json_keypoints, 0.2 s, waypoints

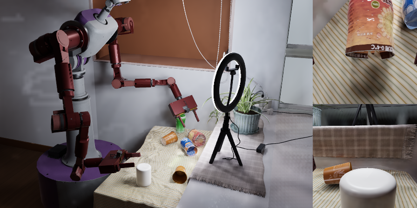R 399 -331 132, 97 10 21, 11 -99 0, 92. L 529 242 118, 56 -34 -76, -71 -66 -23, 92. Camera 1000 -1676 957, -32 88 -34, 94 34 0
{"right": {"points": [282.0, -343.1, 106.8, 392.7, -275.0, 132.1, 404.6, -386.3, 131.7]}, "left": {"points": [462.7, 282.3, 209.1, 489.5, 204.7, 105.2, 569.4, 278.9, 130.8]}}

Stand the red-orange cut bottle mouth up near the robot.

{"right": {"points": [280.5, -343.4, 104.7, 391.2, -275.2, 129.6, 403.2, -386.6, 129.8]}, "left": {"points": [464.8, 279.8, 204.5, 492.1, 202.7, 100.4, 571.7, 276.7, 126.5]}}
